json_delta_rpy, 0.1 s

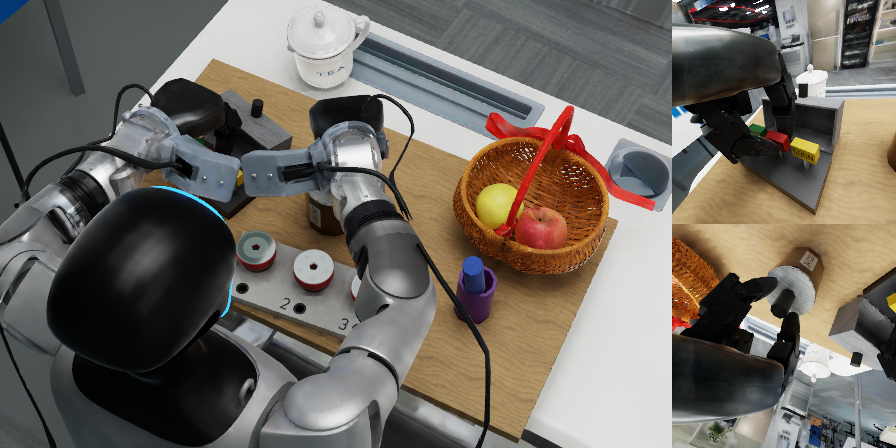R 394 53 149, 10 -9 -99, 67 74 0, 34, tips 12 65 135, 8 105 128, -39 46 65. L 370 217 106, 10 -7 -99, -96 27 -11, 10, tips 1 -74 121, 6 -97 122, -41 -44 58. Camera -313 -317 1216, 50 26 -83, 46 -89 0

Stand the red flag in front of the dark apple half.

{"right": {"position": {"x": -1.8, "y": -2.0, "z": 10.9}, "rotation": {"roll": 0.3, "pitch": 0.0, "yaw": -0.4}, "grip": 0.46, "thumb": {"thumb_x": -0.2, "thumb_y": -1.3, "thumb_z": 0.2}, "index": {"index_x": -0.2, "index_y": 0.9, "index_z": 0.2}}, "left": {"grip": 0.00}}
